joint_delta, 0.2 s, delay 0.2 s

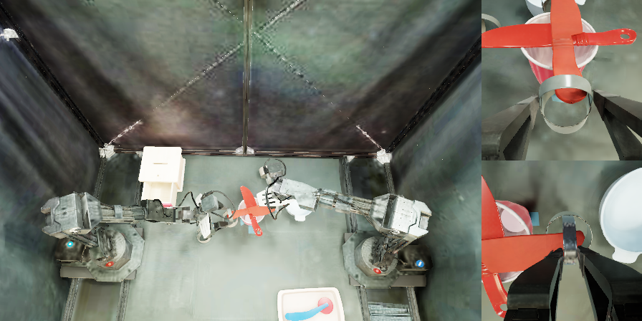R joints -22 6 13 -8 66 57, 167 -115 137, 15 3 -99, 24 -97 0, 12. L joints 20 -3 51 20 -19 -22, 121 57 120, 18 -83 -52, -96 -27 10, 51. Camera -220 5 1233, 45 1 -89, 2 -100 0

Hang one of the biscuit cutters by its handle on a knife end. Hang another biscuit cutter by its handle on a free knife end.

R514513491499497510488 L494527493473479527489
